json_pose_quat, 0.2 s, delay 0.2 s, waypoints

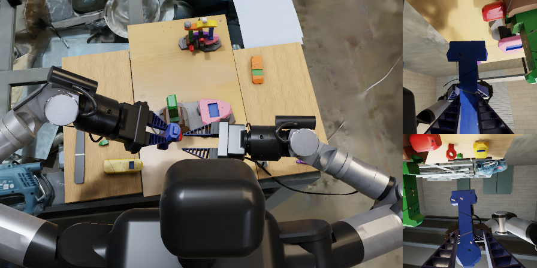R 282 20 174, 9 98 -20, -100 9 0, 37. L 294 62 192, -6 -77 -64, 99 -12 6, 22. Camera -9 -1 1063, 33 -2 -94, -2 -100 1
{"right": {"position": [0.282, 0.020, 0.174], "rotation": [0.465, -0.523, 0.573, 0.426], "gripper": 0.037}, "left": {"position": [0.294, 0.062, 0.192], "rotation": [0.300, 0.686, 0.591, -0.301], "gripper": 0.022}}

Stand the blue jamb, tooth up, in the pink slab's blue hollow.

{"right": {"position": [0.281, 0.020, 0.174], "rotation": [0.465, -0.523, 0.572, 0.427], "gripper": 0.038}, "left": {"position": [0.284, 0.049, 0.200], "rotation": [0.298, 0.665, 0.603, -0.325], "gripper": 0.012}}
